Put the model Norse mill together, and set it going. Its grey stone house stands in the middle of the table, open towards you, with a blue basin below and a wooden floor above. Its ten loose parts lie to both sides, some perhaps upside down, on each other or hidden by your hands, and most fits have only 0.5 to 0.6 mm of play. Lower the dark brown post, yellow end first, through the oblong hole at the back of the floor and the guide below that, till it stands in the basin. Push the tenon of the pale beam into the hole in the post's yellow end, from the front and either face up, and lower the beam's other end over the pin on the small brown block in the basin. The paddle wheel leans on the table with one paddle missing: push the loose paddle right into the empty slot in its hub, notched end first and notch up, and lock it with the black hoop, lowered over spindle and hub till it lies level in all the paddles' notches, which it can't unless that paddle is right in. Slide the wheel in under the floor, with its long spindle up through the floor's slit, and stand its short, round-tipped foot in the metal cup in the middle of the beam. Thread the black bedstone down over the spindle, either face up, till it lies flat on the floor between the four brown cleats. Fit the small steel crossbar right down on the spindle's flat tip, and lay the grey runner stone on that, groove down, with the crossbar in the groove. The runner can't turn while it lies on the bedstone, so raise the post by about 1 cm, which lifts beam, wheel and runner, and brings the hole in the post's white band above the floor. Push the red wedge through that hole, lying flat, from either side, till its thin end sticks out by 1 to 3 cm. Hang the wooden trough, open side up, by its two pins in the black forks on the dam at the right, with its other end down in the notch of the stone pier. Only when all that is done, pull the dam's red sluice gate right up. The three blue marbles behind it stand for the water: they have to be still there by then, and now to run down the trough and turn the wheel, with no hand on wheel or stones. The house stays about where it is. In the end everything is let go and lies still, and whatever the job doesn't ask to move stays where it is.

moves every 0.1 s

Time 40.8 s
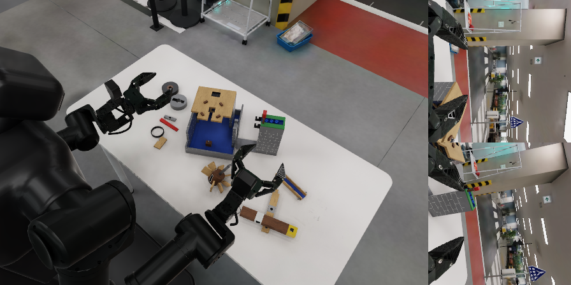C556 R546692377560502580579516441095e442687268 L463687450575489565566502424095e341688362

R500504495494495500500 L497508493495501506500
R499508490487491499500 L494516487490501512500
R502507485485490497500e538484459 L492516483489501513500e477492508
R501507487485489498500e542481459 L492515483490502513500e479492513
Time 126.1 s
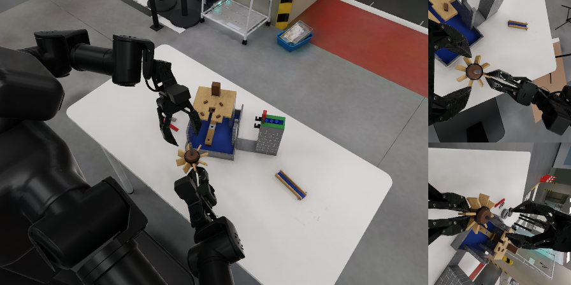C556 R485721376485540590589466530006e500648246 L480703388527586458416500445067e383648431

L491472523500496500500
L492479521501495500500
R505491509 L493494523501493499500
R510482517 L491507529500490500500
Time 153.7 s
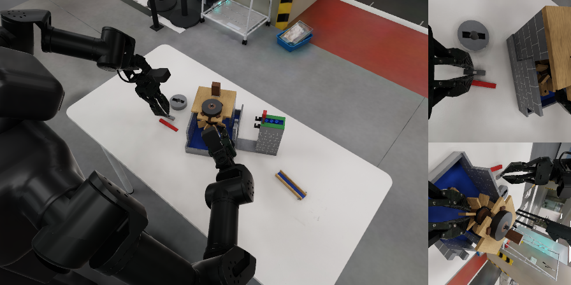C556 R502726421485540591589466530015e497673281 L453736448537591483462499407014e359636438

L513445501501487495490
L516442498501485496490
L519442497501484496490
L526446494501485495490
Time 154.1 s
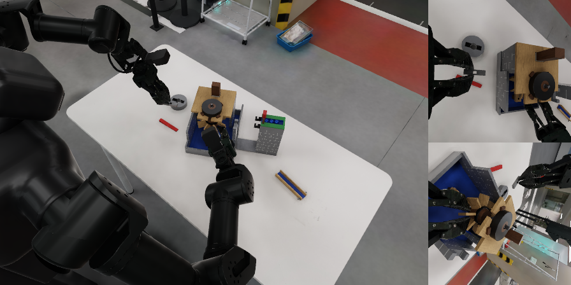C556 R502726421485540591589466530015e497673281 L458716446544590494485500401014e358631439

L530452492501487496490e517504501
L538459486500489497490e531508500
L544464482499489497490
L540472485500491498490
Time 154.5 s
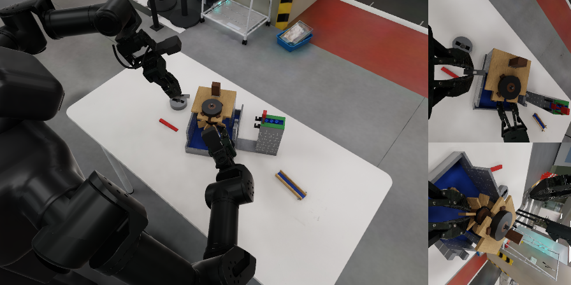C556 R502726421485540591589466530015e497673281 L472701440546589502503501400014e369633439

L535478487500493498490
L532481488500493499490
L521486493500496499490
L522487493499496499490e518489498
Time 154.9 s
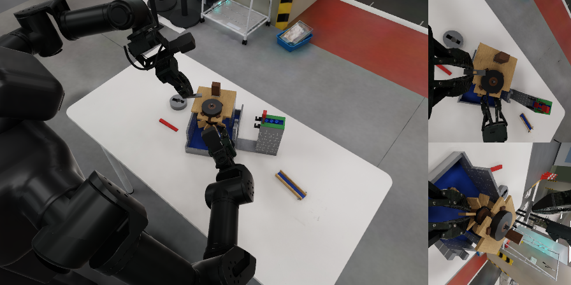C556 R502726421485540591589466530015e497673281 L483696435546589505511500401014e380633437

L527486492500492499490e525488496
L529485490501493500490
L524494490500491501490
L521498493499489501490
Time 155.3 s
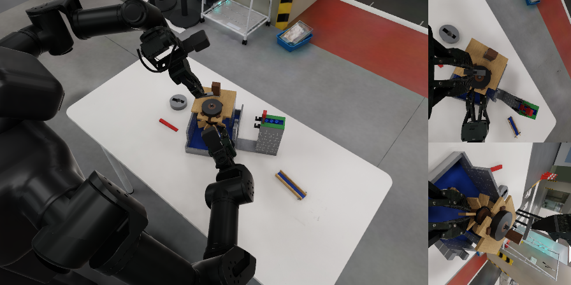C556 R502726421485540591589466530015e497673281 L493692432544589511524500403014e390630435

L516502493499491502490
L510506497500495501490
L506508498500498500490
L502509499
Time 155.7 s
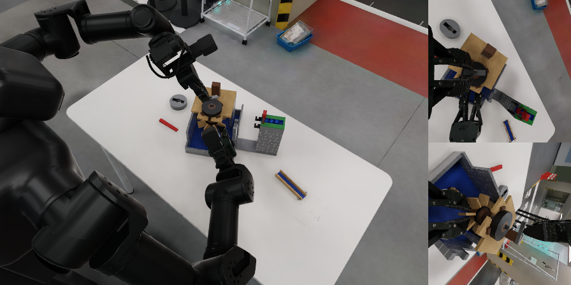C556 R502726421485540591589466530015e497673281 L496695430542590514531500405014e394632432

L502507498499499500490
L502506499499499500490
L503506499500499500490
L503506499500498500490
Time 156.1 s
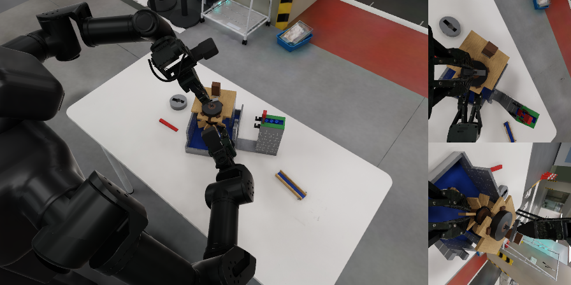C556 R502726421485540591589466530015e497673281 L497698430542590514532500405014e395633432

L502504499
L501502500
hold
L502499500
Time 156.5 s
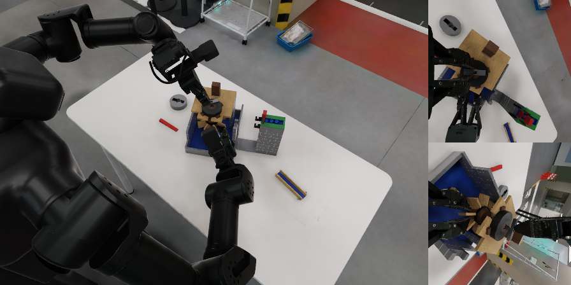C556 R502726421485540591589466530015e497673281 L497699430541590514533500406014e395634432

L502498500
L501498499
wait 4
L501500500501498498490
L501501499502496496490
L498503497501498497490
L498502498
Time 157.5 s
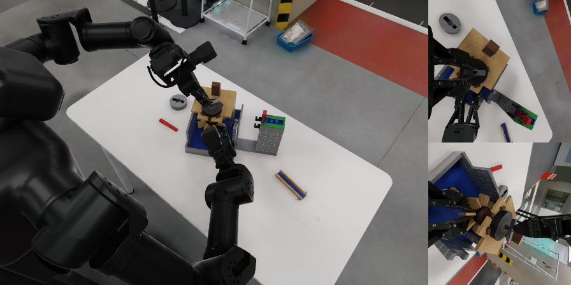C556 R502726421485540591589466530015e497673281 L497699429544588517536500407014e393636432

hold
L501501501
hold
L500502500
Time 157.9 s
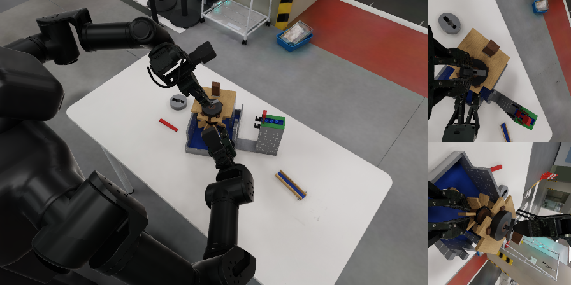C556 R502726421485540591589466530015e497673281 L497700429544588517536500407014e392637432

hold
hold
L500501501
hold
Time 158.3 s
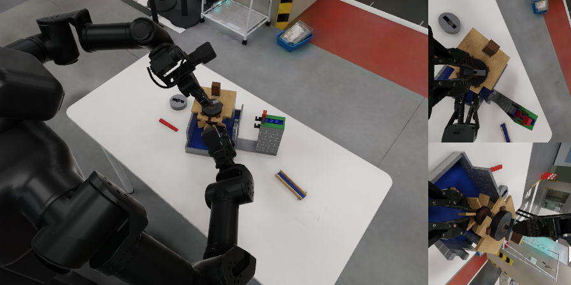C556 R502726421485540591589466530015e497673281 L497700429544588517536500407014e392637432

hold
L500501500
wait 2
L500502500
L500502501
L500503500
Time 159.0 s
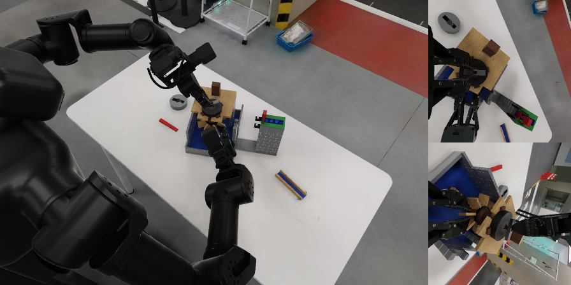C556 R502726421485540591589466530015e497673281 L497700429545588517536500407014e392637432

L501503500
L500505500
L500505500
L500504499
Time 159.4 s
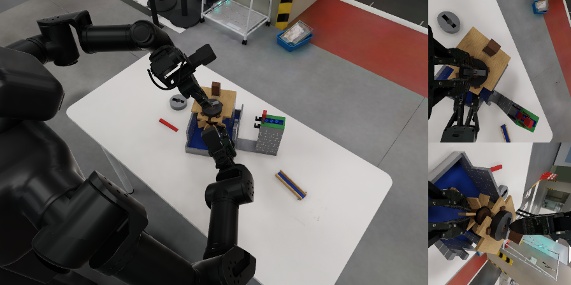C556 R502726421485540591589466530015e497673281 L497702429545588517536500407014e392638432

L501503499
L501502500
hold
hold
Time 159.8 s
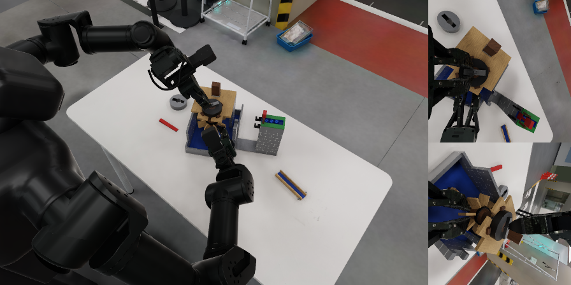C556 R502726421485540591589466530015e497673280 L497702429545588517536500407014e392638432

hold
R501496492 L500501500500500500514
R503493485 L500501500500500500512
R506493481 L498486499500500500510
R505493481 L495472497
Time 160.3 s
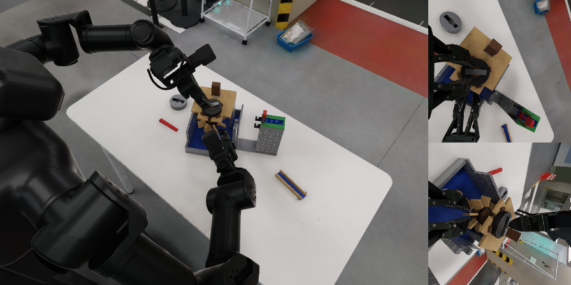C556 R502724415485540590589466530015e498671275 L496700429544588517537500407024e391637432

R504492481 L489468509501500499519
R504492481 L482474519501499498518
R503495488 L486486516500498499513
R501498496 L486501514500499499513
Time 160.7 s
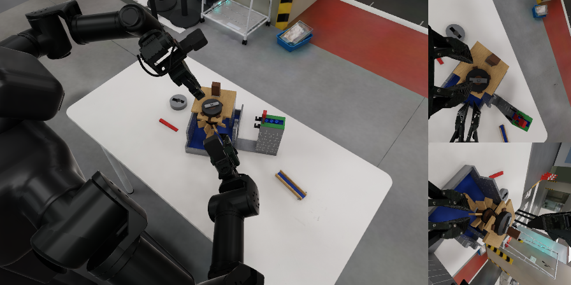C556 R503722410485540590589466530015e499668270 L491692434545587518538499407043e386634435

L481512518500500500510
L476518523500499500507
L478518521500499500511
L477519520500499500509
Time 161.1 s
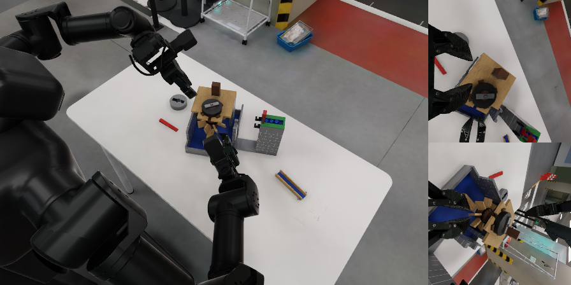C556 R503722410485540590589466530015e499668270 L482699443545587519539500408054e377636437

L477519521500500500507
L485512512
L485512512500499500510e487508499
L483516516500500499509
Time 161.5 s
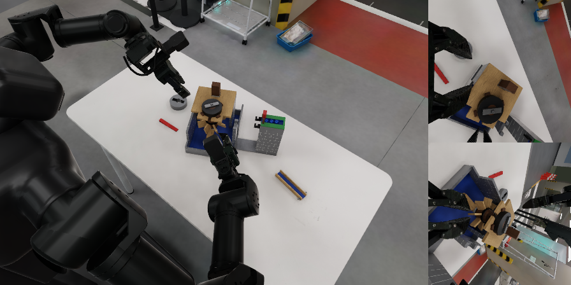C556 R503721410485540590589466530015e499668270 L476705450546587519539500408063e370638437

L477522521499499500506
L485513512
L486513512500499500509
L484519516500499499509
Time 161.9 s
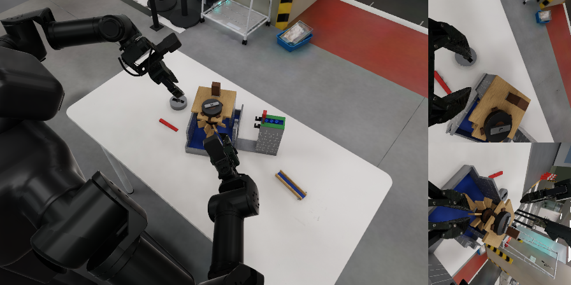C556 R503721410485540590589466530015e499668270 L470711457546586519539499408071e364640437

L479525519500499500507
L481529514500499501514
L484531513500499501512
L485530510499499500509
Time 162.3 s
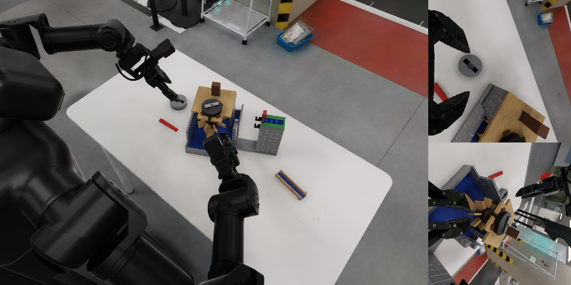C556 R503721410485540590589466530015e499668270 L463722463546586520540500408085e359642436

L489520506
L494517504500499501508
L499516504500500500507
L499517502499500500506
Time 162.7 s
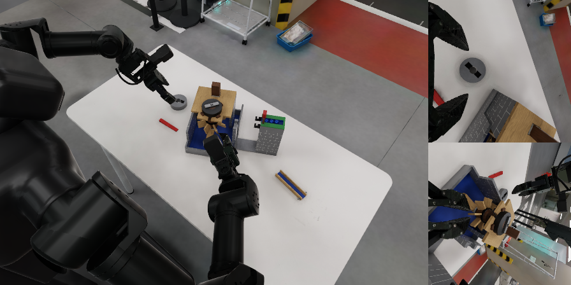C556 R503721410485540590589466530015e499668270 L461729466546586520541500409093e359644435

L499514501
L500511500
L500509500
L499509501
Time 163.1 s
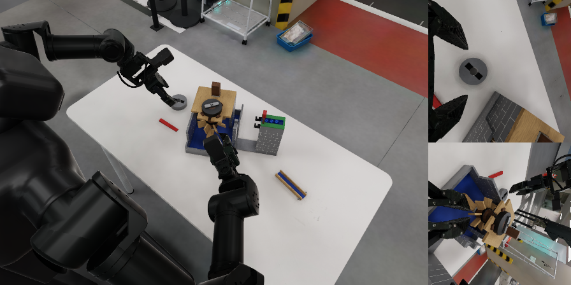C556 R503721410485540590589466530015e499668270 L461734466546586520541499409095e359646435

L499508501
L500508500
L500507500
L500504499
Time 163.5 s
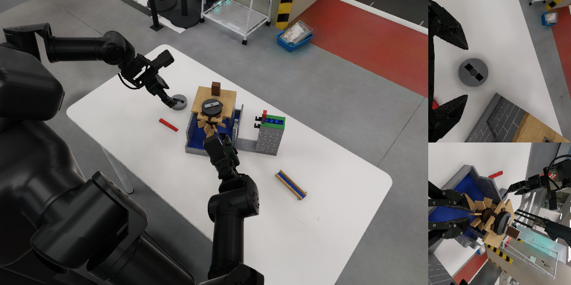C556 R503721410485540590589466530015e499668270 L461736467546586520541499409095e360647434

L500502499
hold
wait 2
L503506500
L506511502
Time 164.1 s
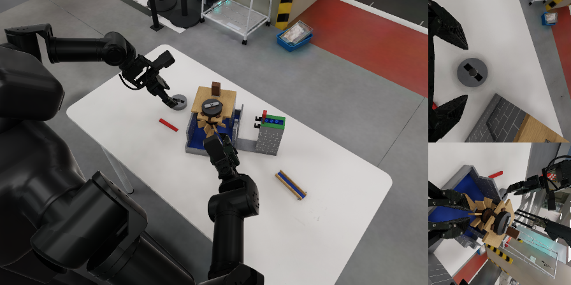C556 R503721410485540590589466530015e499668270 L462738467546586520541499409095e361647434

L504510501
L503508501
L504507501
L504508501
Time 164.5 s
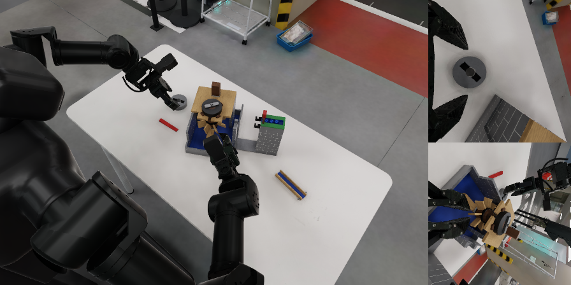C556 R503721410485540590589466530015e499668270 L464741468546586520541499409095e364649433

L503507501
L502505501
L502505500
L503506501
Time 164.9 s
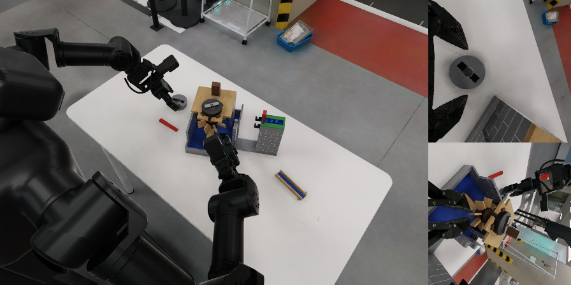C556 R503721410485540590589466530015e499668270 L465743469546586520541499409095e366650433

L501504500500500500460
L500502500500500500460
L500500500500500500460
L500500500500500500460
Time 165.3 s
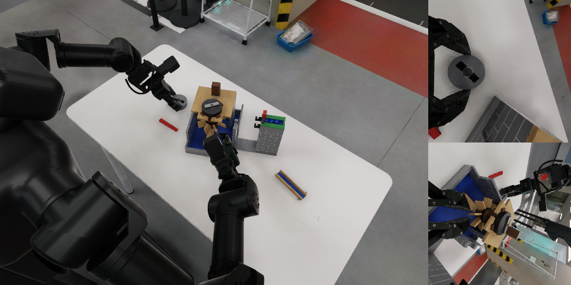C556 R503721410485540591589466530015e499668270 L465744469546586520541499409074e366650433

L500500500500500500460
L500500500500500500460
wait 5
R497493497499500508505 L500485500
R494486495499501516505 L500471500
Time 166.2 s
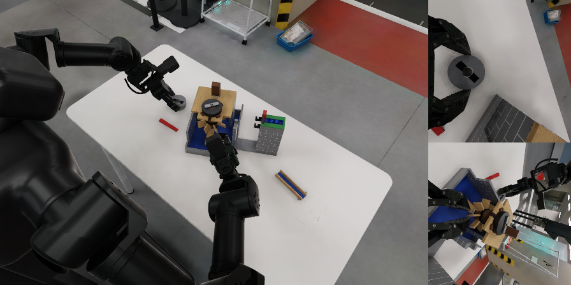C556 R502719409482539590592474530017e499667269 L464742467545587519541499409074e365649433

R496484495499501516509 L503459501500500498490
R495487495499501514507 L503458497499500497490
R496489497499501511505 L501465496499500497490
R495490497499500511507 L500470489498500495490
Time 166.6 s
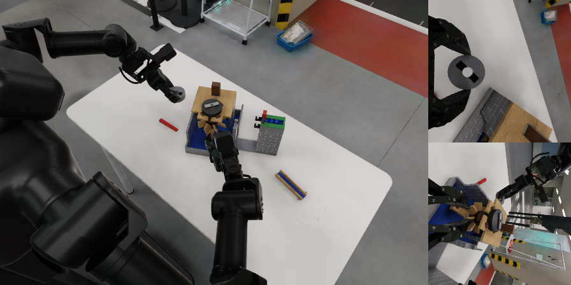C556 R500714408476536590596492528024e500666267 L465729466547586518541496409074e361644435

R495489496499500512506 L498472480495500493490
R496489496499501512505 L496473475494501492490
R498493498499500507500 L497484487497500496490
R497493497499500507506 L498484487497500496490
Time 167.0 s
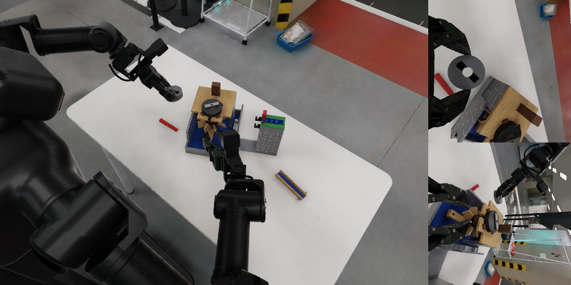C556 R498710406471533590596509528031e500665266 L464719457555583511540486409074e352642435

R496490497499501511506 L498478478495500493490
R495489496499500512500 L497474476494500492490e475499495
R495488496499500512507 L497474475494501492490
R496488496499501513506 L499473476493501491490
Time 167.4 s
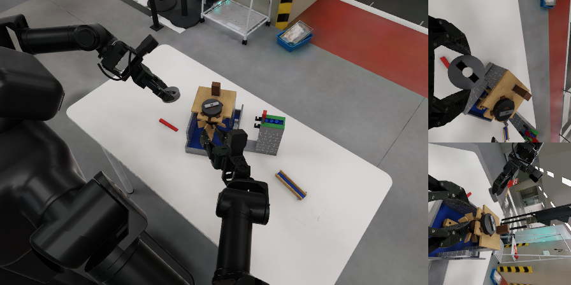C556 R496705405466528590593527526038e500664265 L463709446564577503537473411074e343641433

R496489496499501512500 L499475478494500492490
R495489496499500512507 L500476478494500492490
R494487496499500513506 L502474475492500490490
R496489496499501512505 L502477479493500491490
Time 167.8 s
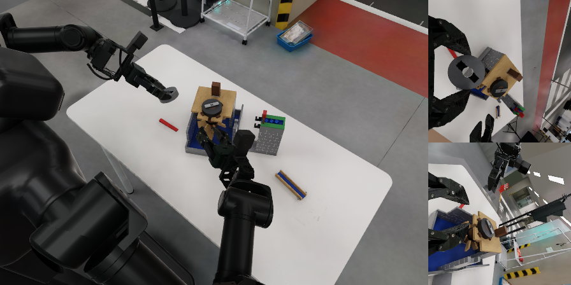C556 R494700403462522590586545525044e500664263 L463699436574568495532459415074e336639431

R496489496499501512507 L503478479493501491490
R495488495499501513506 L505475476492501490490
R496489496499500511500 L503478480493500492490
R496490496499500512507e496503498 L504478480492500491490
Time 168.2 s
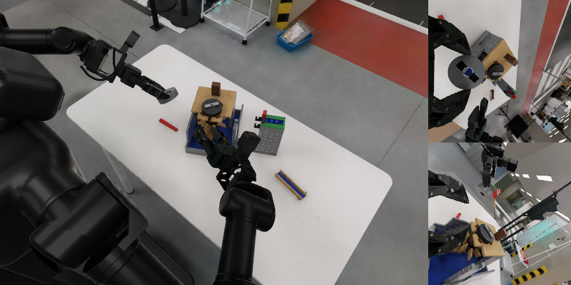C556 R492695402459516590576560524051e500663262 L465690427582556487525445420074e330637430

R495487496499501514506e495504497 L505474478491500489490
R496489497500501512505 L504479480493500491490
R495489497499501512508 L505479479493501491490
R494487496499501515506 L507475476491501490490
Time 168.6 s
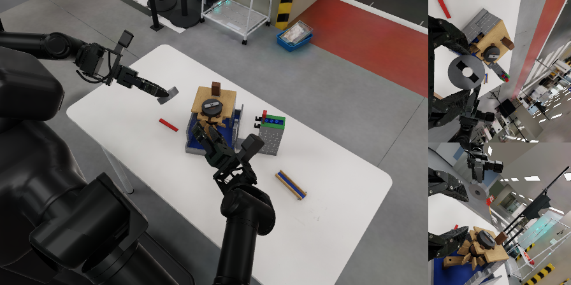C556 R490689400458509591563575522058e498664261 L468680418589542481516433428074e327637428

R496490496499500511500 L505480482493500492490
R496490496499501512507 L507480482492501491490
R495486496499501516506 L511476480490501488490
R495491496499500511505 L509484485493500491490e501512496
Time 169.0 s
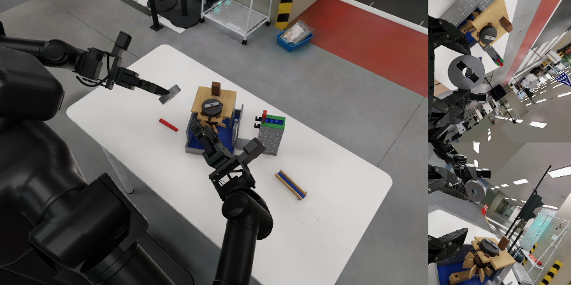C556 R488684399458501591547586520065e497664259 L471671411594526476505423436074e327639427

R496490496499501511507 L512486486492501491490e505518496
R494485495499501516506 L518480485489501487490
R492485494498501518510 L522480486488500486490
R493484494498501519507 L523482487488500487490
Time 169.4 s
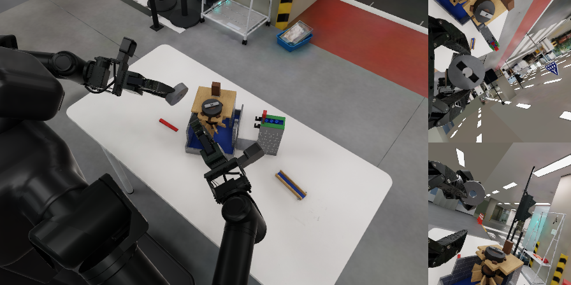C556 R486677397461493592525595518073e495664257 L479663405596505473490415449074e330648425

R492484494499501519510 L514491492492500493490
R492485494498501518507 L504498498498500498490
R492484494498501519510
R492483494499501519508
